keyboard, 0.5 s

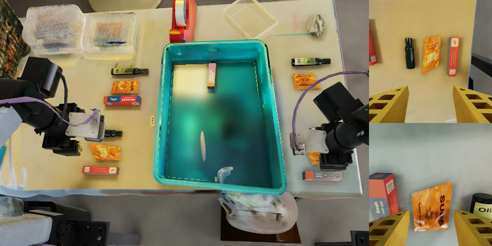R 250 820 212, -13 99 0, 3 1 100, 48. L -335 711 240, 16 99 -2, -5 -1 -100, 48. Camera 846, -11 93 35, 99 12 0

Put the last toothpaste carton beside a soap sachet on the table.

R> a22 r59 w21 i2 e8 L> z2
